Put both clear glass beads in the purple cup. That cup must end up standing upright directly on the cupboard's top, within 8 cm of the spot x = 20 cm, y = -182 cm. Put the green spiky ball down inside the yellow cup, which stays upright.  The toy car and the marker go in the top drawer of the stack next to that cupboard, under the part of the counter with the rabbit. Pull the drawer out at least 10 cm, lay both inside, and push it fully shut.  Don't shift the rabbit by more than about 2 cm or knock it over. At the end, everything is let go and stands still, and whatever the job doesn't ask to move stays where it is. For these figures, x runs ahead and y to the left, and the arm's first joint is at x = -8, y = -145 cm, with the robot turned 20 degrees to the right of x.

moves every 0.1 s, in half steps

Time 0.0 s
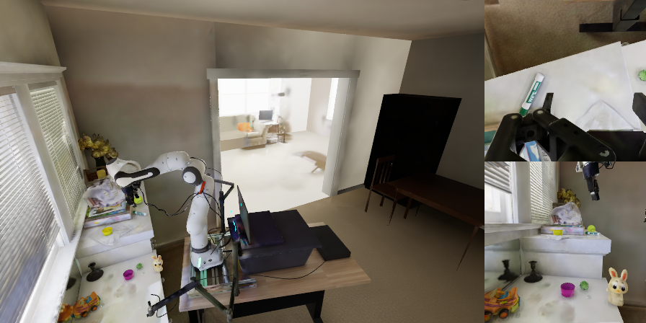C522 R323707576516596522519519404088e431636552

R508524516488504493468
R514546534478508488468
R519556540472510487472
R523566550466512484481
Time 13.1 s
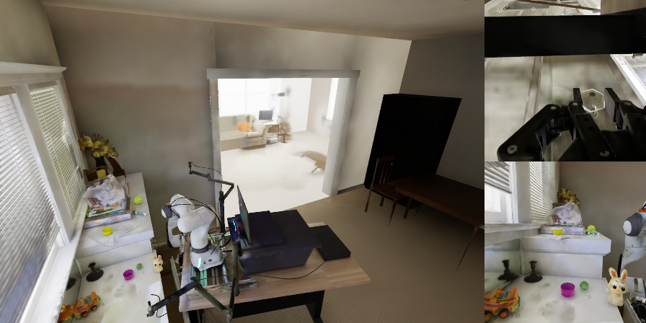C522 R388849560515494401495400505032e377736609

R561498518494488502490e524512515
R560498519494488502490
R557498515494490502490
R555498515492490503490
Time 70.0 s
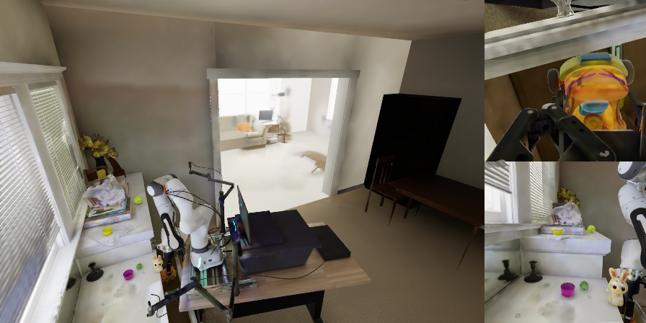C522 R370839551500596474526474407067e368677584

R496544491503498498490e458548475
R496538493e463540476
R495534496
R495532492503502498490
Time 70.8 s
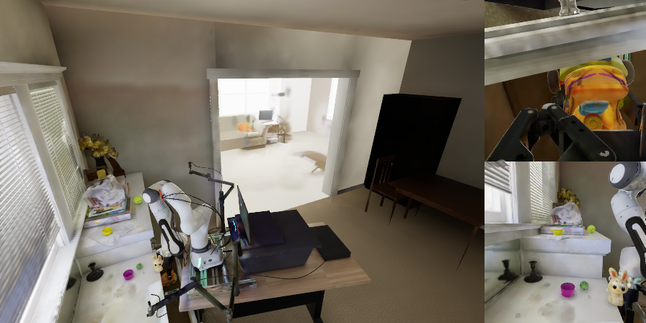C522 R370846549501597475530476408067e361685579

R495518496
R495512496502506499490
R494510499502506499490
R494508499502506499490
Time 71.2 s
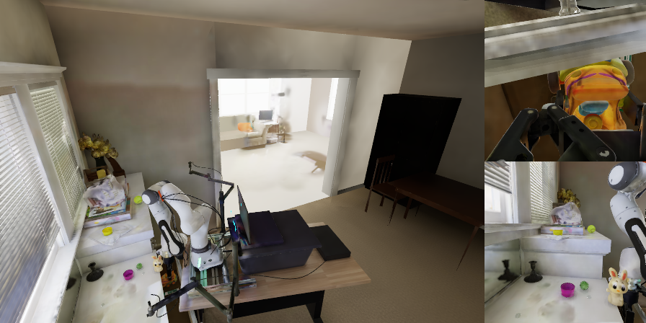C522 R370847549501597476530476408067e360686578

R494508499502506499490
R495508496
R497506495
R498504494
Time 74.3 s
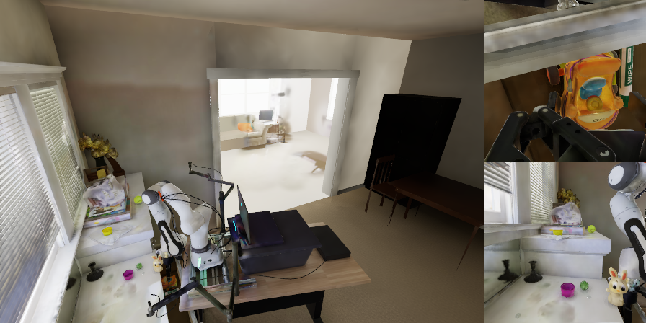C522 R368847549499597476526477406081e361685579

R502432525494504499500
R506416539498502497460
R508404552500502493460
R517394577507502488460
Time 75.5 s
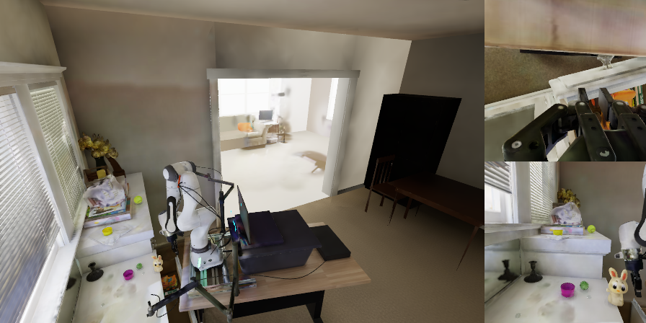C522 R379820580523596488523482404020e399651585

R540538536497490473500
R536548519493492478500
R535570506489492483500
R531584497489492486500e447584580
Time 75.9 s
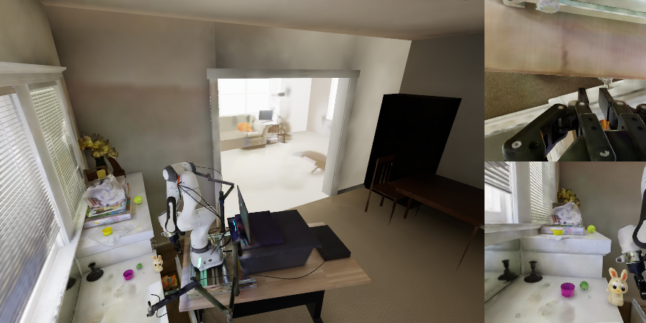C522 R385824581532594486524477406020e398654589

R527592490488492489500
R524594485489494490500
R504576488492498495500
R485556491496500500500
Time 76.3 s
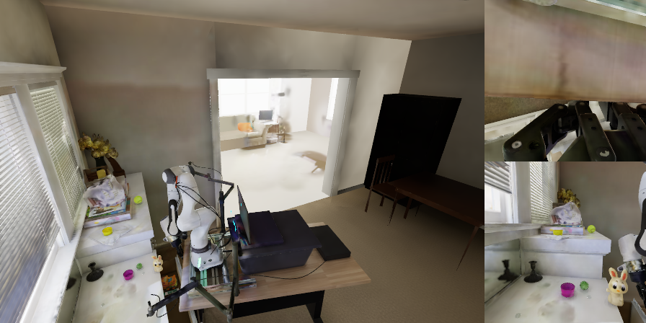C522 R390832578537591480526470408020e393663597

R471538495497500507500
R466526498498500508500
R466520498498500511500
R465516497496500512500
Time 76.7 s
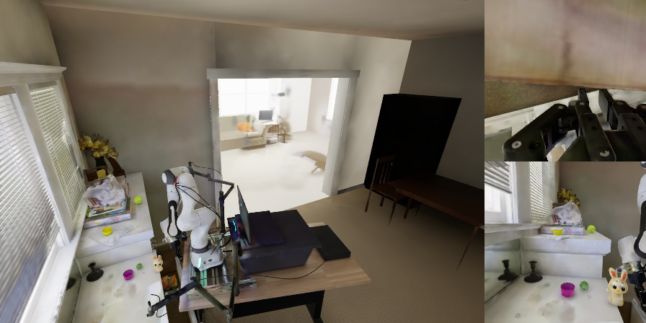C522 R387834577534592479526469409020e392665599

R460516490492502517500
R456516488489502519500
R442516476482502528500
R418516465478504540500
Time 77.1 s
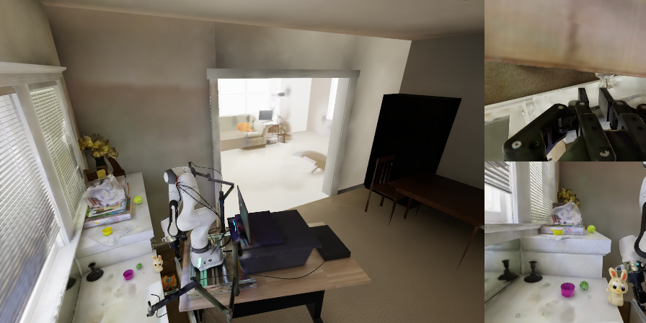C522 R384835576528593475528467410020e394666601

R400514455474506548500
R389514450473508551500
R385512448471508552500
R385512448470508553500
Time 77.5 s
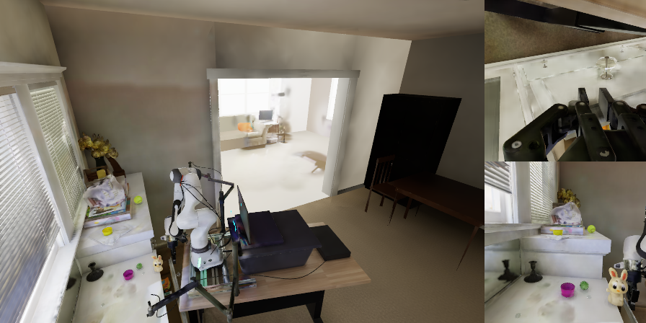C522 R372835570506593463534464414020e403672611

R389512450470508550500
R397514455473506546500
R407514460477506541500
R415514464481504536500
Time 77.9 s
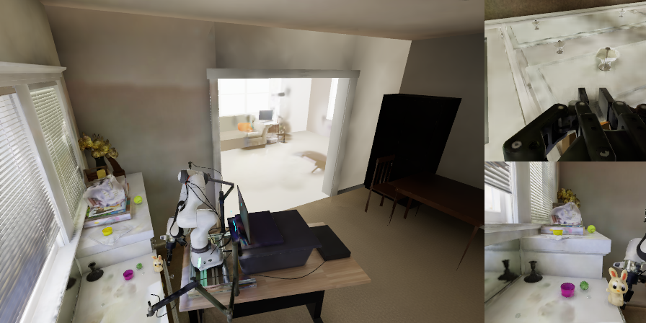C522 R363835566489588454539461417020e412680619

R424512468483504530500
R432512472487502525500
R440512477490502521500
R445510481491502520500
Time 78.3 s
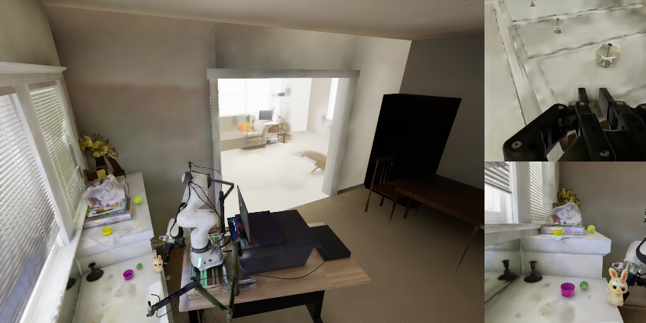C522 R357835563480584449542460418020e417688624

R449510480492502517500
R450510482492502517500
R451510484492502517500
R457508485493502514500
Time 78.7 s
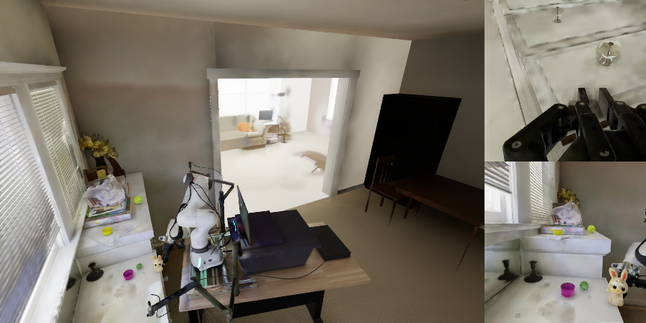C522 R353835561476581447543460419020e419692625

R464508488494502513500
R467508490497502509500
R471508492498502508500
R472508494498500508500
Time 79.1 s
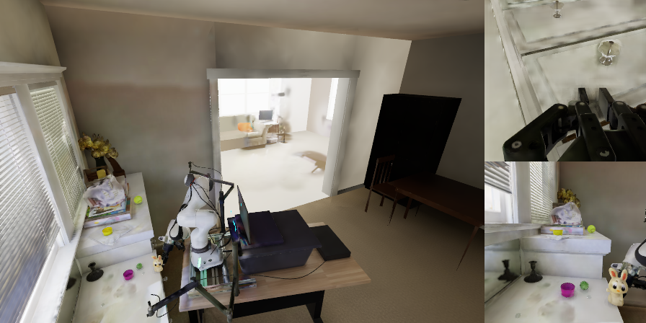C522 R352835560474580446544460419020e420694626

R474508493498500508500
R475508495497500507500
R481508496
R488506496
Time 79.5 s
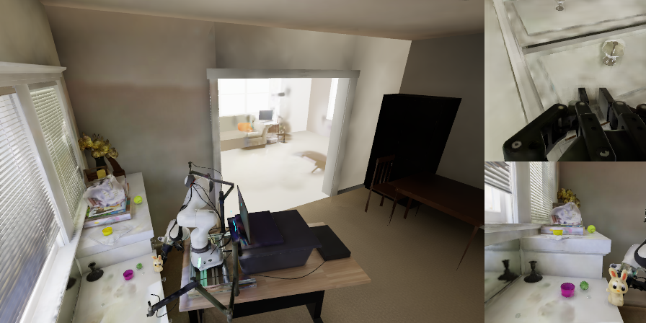C522 R349836560472579445545461420020e420696627

R496502498
hold
hold
R504498500
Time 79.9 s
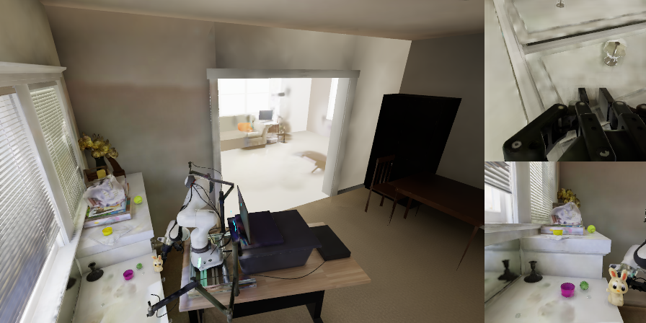C522 R348836559471578445545461420020e420698628

R504498500
R504498500
R502498499
hold
R499498498
R498498497
R495498496
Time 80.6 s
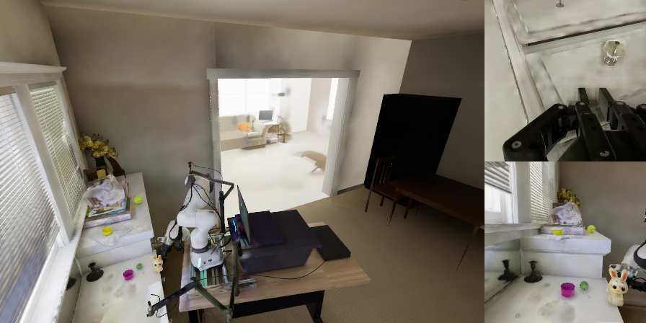C522 R348836559471578445545460420020e420698628

R494498494
R494500494
R491500494
R491500494
R490500492
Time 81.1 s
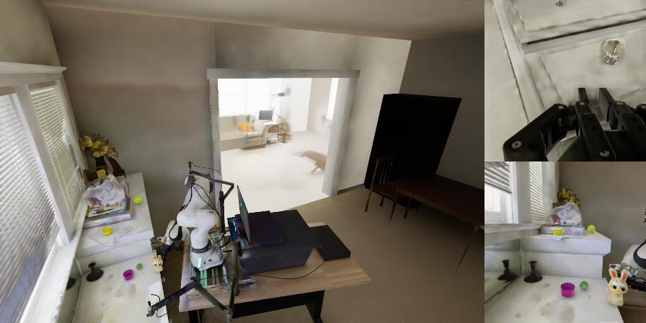C522 R348836559471578445544460420020e420698627

R490502492
R487502491
R487502491
R487504491
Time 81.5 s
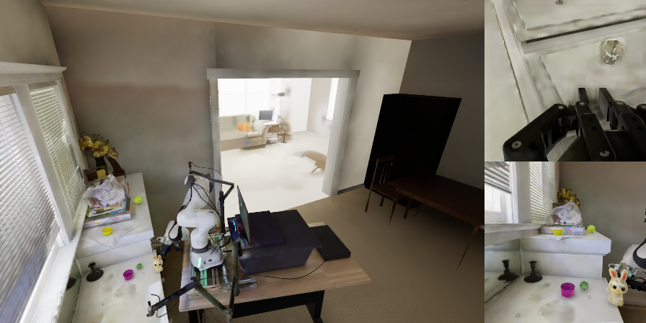C522 R347836559471578445544460420020e419698627

R487504491
R485504491
R484504489
R481504489
R480504487
R478504488
R500500500500500500500
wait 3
R522494512504502495500
R545486526508502490500
R557480537516506477500
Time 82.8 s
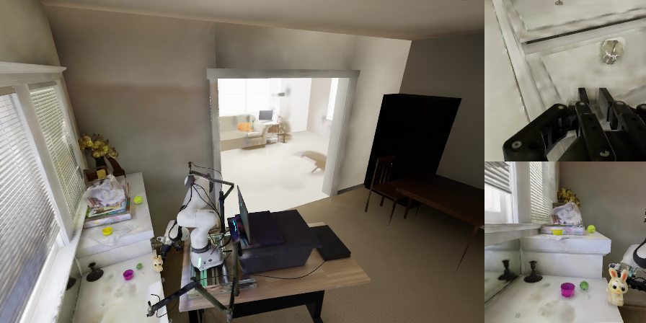C522 R348836560471579445543460419020e418696627

R568476547526510467500
R572472553535514458500
R567468559543516456500
R559460566547518455500
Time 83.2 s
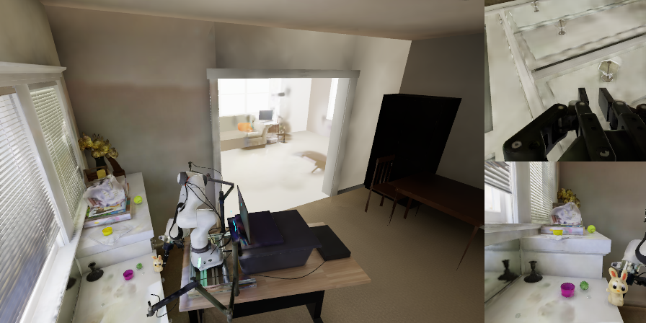C522 R355835563480586453532460414020e409684621

R554452572549520459500
R551442579549524461500
R553436582548528464500
R553428582546532468500
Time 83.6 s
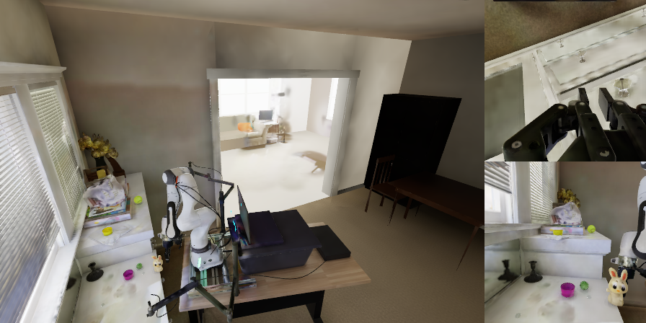C522 R362831572497597475514476404020e391665598

R557424580543534467500
R552414573539538468538
R549404568537540469538
R542392558534542471534
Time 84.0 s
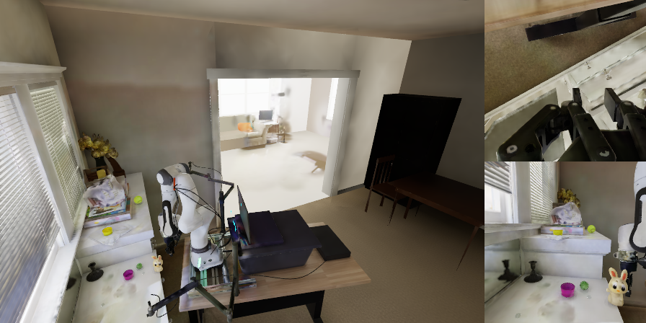C522 R368824580509599490497490401033e390654581

R540382551533544474525
R532368532530546476517
R529360519526548478508
R521348491526550481500
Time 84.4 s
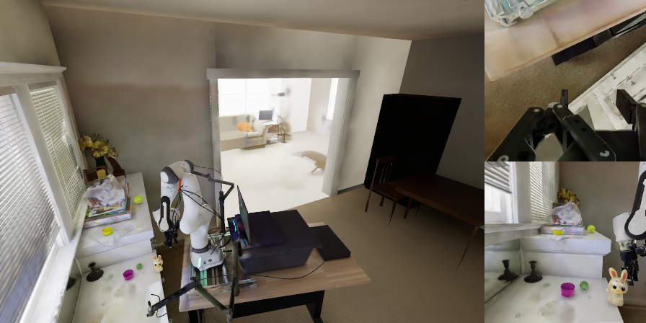C522 R373807588525597502473509404058e404642565

R517340470524550485500
R507342434523550492500
R500346407522548498500
R487364384520546506500
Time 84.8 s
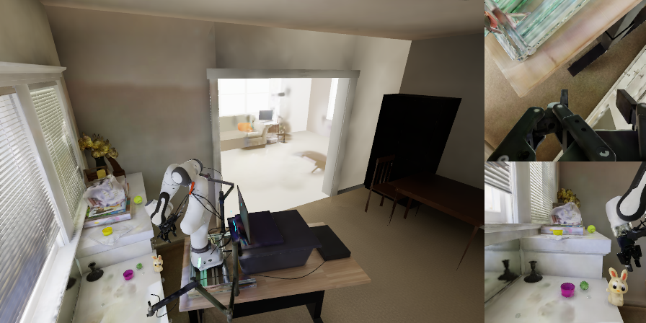C522 R372787581533594507453523415058e423636551

R477382372519544511500
R468414380514538515500
R462440393513534516500
R458458406507530515500
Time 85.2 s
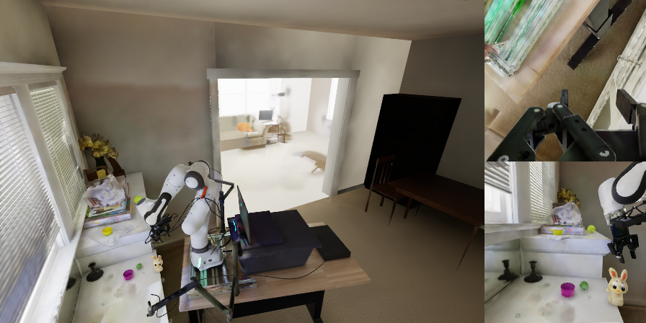C522 R366775565528595512437528428058e438637542

R470472431504522509500
R458480434501522509500
R443486434501524509500
R428490425500526512500
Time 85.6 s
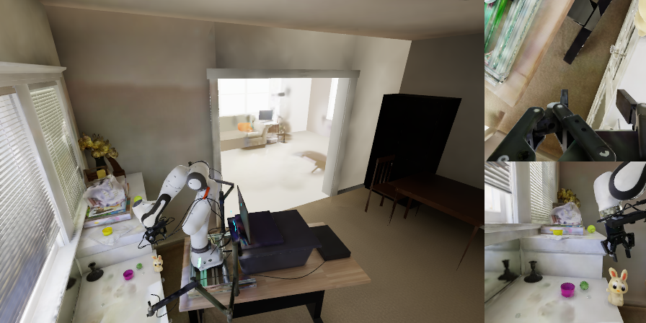C522 R360773557524596513428527436058e438637541

R436494434499520510500
R429506431498520511500
R423516433496524512500
R415522427497526514500
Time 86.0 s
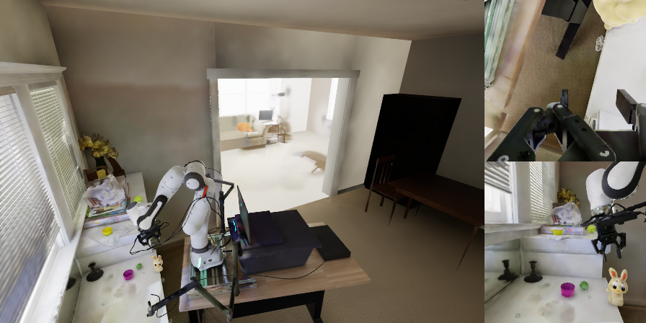C522 R352774550520597514421524444058e433636541

R428520437495522510500
R428528437495524510500
R425534439496526512500
R422538441496526512500
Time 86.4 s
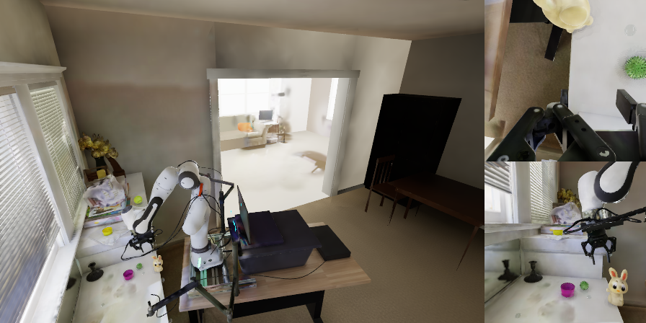C522 R343777542515598512413519454058e424636542

R431534452498522511500
R442536461497520509500
R449536469497520509500
R457534473498518508500
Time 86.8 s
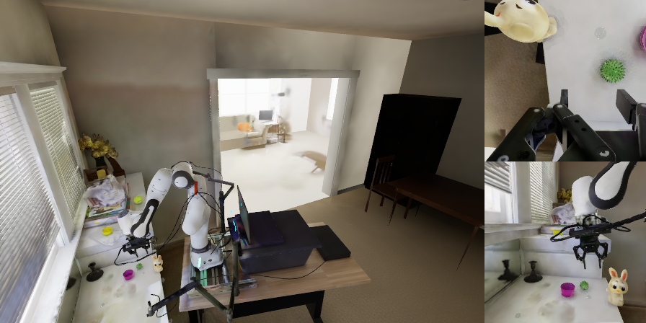C522 R336783536511599511408515463058e415637544

R462530477497516507500
R467524478497512507500
R469520482496510505500
R471516485499510506500
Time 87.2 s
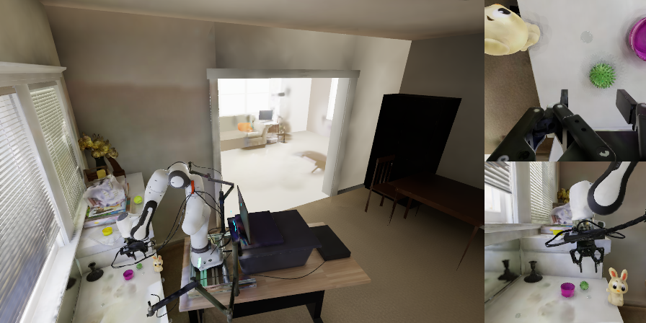C522 R333786534510599510406513468058e409639546

R472514487499510506500
R474514486499508506500
R477512486498508504500
R479508490498506504500
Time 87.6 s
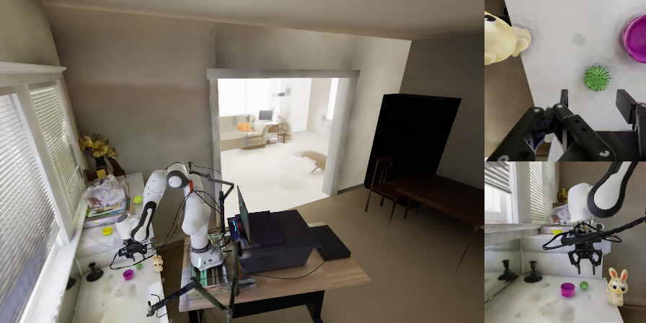C522 R332788533509599510405511472058e406639546

R480504491
R484502494
R485500495
R485500495
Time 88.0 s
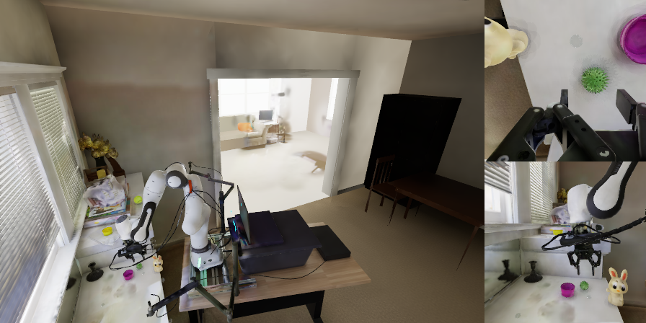C522 R331789532509599510404511473058e405640547

R485498495
R488498496
R492500498
R497500499
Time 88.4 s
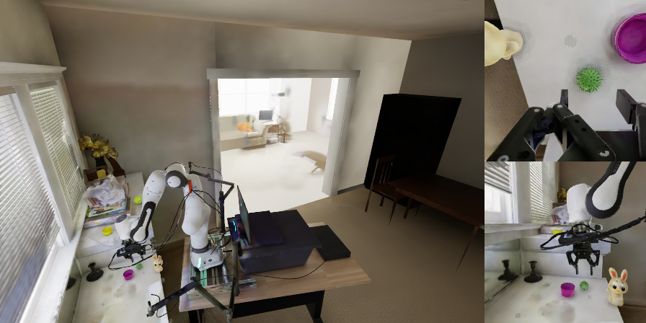C522 R330789532508599509404510473058e405640547

R500502500
hold
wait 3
R499518503501498497500
R499538506
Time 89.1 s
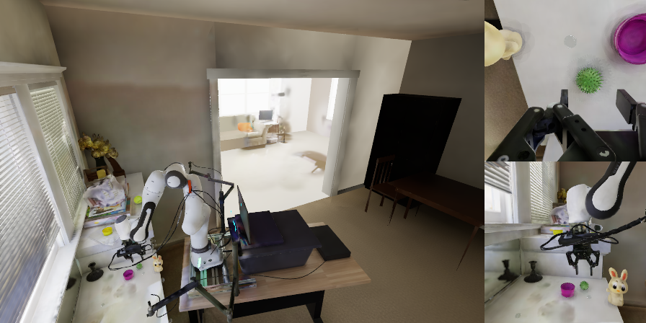C522 R330790532508599510404510473058e403640547

R499538506
R499546503
R498546501
R496544500
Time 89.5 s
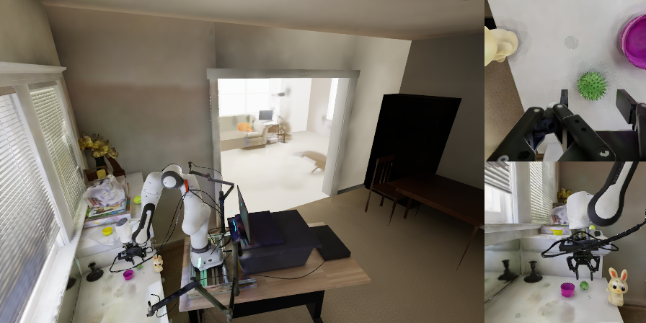C522 R330796532508599510405511472058e398642549

R497532499
R497528499
R497522499
R497520499
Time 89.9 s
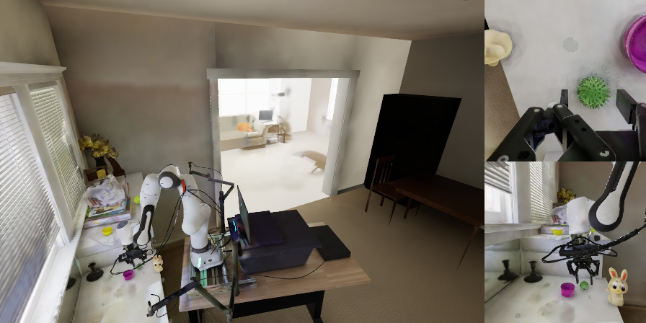C522 R330800532509599509404511472058e393644551

R499522498
R499518498
R499518498
R498518497
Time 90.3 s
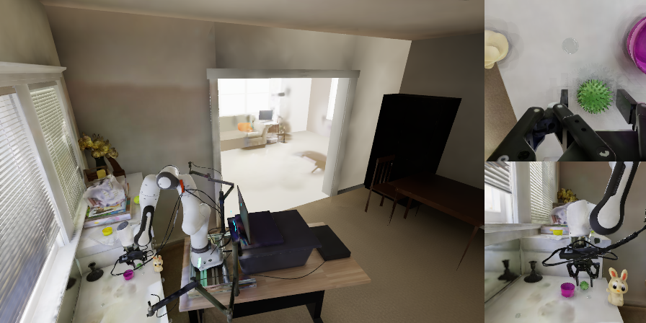C522 R330802533509599509404511473058e391645552

R498512497
R498508497
R499504498
hold
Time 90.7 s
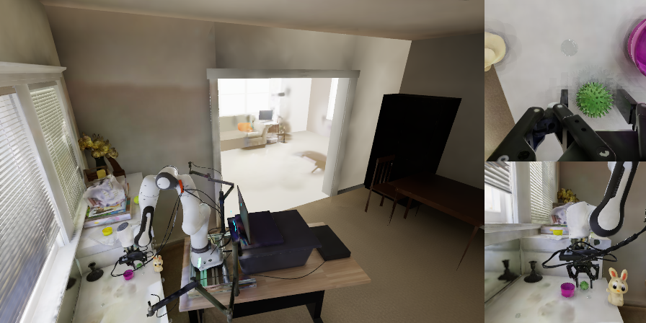C522 R330804532509599509404511473058e390646552

hold
hold
hold
R500500500500498500475
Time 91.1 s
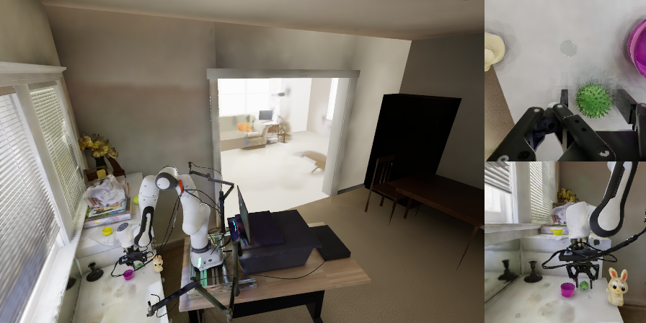C522 R330804532509599509405511472056e390646551

R498500501500500500475
R498500501499500498479
R498500501499500498488
hold
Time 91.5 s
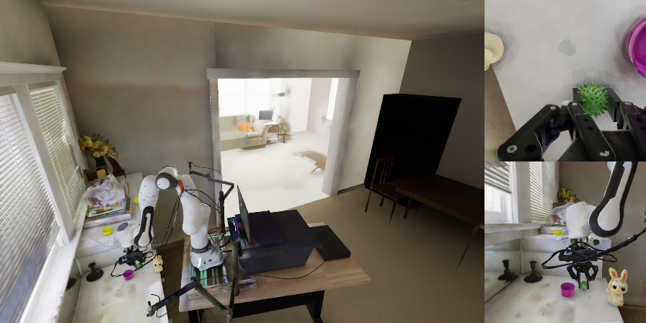C522 R330804532509599509405511472033e390646551

hold
hold
hold
hold
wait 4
